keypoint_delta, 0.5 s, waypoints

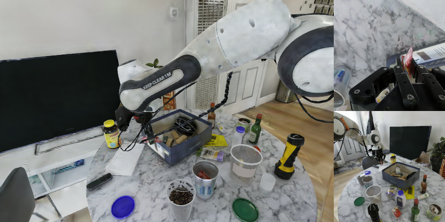R -93 429 572, 13 99 5, -33 0 94, 21. Camera 591, -2 45 89, 100 5 0

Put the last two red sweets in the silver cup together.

R695486381470501511479502471
